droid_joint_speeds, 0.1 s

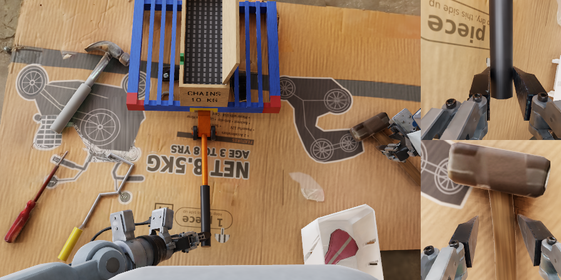R joints -5 32 -91 67 69 -5 -14, 395 -409 40, 26 22 -94, 64 -77 0, 42. L joints 62 -42 41 -97 -95 4 -9, 181 26 61, 22 -63 -74, 8 -75 66, 22. Camera 107 12 1219, 25 0 -97, -1 -100 0

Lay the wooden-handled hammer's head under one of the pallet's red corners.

[-0.05, 0.08, 0.00, -0.13, 0.00, 0.06, -0.07, 0.58, 0.00, 0.00, 0.00, 0.01, 0.00, 0.00, 0.03, 1.00]
